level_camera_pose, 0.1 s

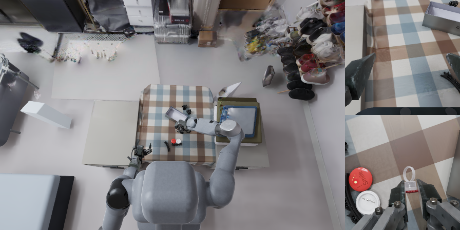R 67 1468 390, -34 94 8, 24 1 97, 18. L -192 1298 253, 17 55 82, 98 -1 -19, 88. Camera 1528, 1 94 34, 100 -1 0
R517867348466594508524501597018 L452824313517555582598499481088

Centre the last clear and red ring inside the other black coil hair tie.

R523867349467594508523500597004
